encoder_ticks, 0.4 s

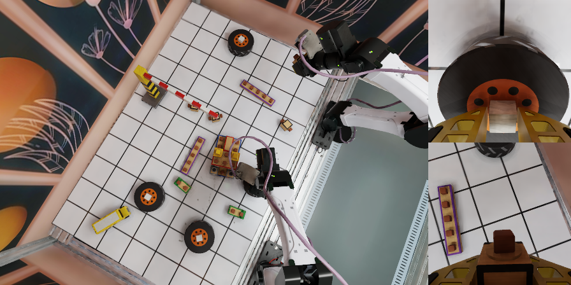R joints -19 54 53 -56 2 -1, 228 -386 185, 49 -21 -85, -33 -94 4, 31. L joints -59 101 68 -56 0 -58, 163 37 56, 0 -1 -100, 0 -100 1, 20. Camera 302 123 924, 8 -16 -98, -89 -46 0
1836,2668,2647,1416,2073,2042,31,1377,3203,2824,1411,2049,1383,20

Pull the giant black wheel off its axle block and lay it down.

1837,2668,2623,1465,2034,2035,18,1375,3202,2825,1406,2049,1383,7
